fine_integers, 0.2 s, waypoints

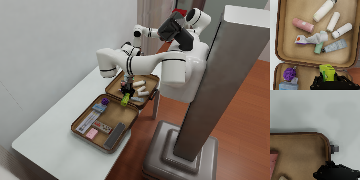R 359 -265 51, 1 0 -100, -7 -100 0, 6. L 268 77 115, 10 2 -99, -99 -6 -10, 30. Camera -72 711 894, 29 -64 -71, -91 -42 0
35919,-26511,5072,31362,-1037,110,606,26828,7718,11494,-22279,20911,-896,3036

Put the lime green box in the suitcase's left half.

35916,-26509,5079,31359,-1035,119,0,29273,10611,11487,-21928,21321,-621,1916
